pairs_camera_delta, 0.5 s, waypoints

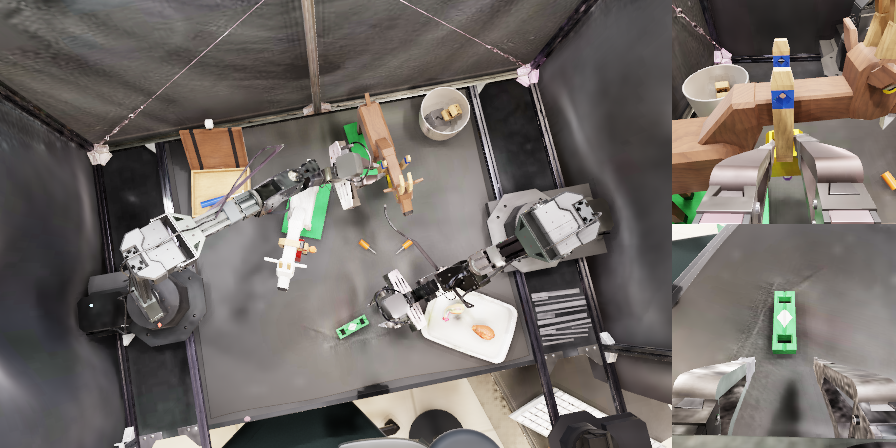R 101 224 1287, -68 46 57, -48 -87 13, 50. L 98 -123 1200, 87 -14 47, 22 97 -11, 13. Camera 1346, 1 -15 -99

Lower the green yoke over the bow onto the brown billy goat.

R: rotation rx=+0.0 ry=-0.1 rz=+0.0 grip=-1 | L: position x=+3 y=+10 z=-15 rotation rx=+0.1 ry=+5.3 rz=-4.4 grip=-13
